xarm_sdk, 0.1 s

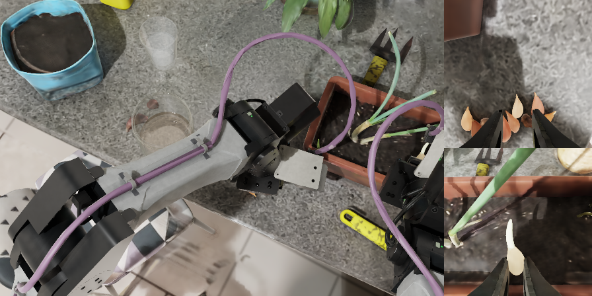R 316 -329 155, 68 -21 -70, -30 -95 0, 11. L 316 -116 58, 9 -23 -97, -99 11 -12, 22. Camera 78 -56 854, 32 3 -95, 10 -99 0
right.set_servo_cartesian([315.8, -329.1, 154.8, -179.8, -45.5, -17.8])
right.set_gripper_position(106)
left.set_servo_cartesian([316.3, -115.6, 58.1, -172.9, -12.7, -97.7])
left.set_gripper_position(213)

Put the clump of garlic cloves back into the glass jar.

right.set_servo_cartesian([328.8, -333.2, 132.5, -179.7, -46.3, -17.9])
right.set_gripper_position(90)
left.set_servo_cartesian([300.3, -101.1, 21.0, -180.3, -8.5, -100.0])
left.set_gripper_position(202)
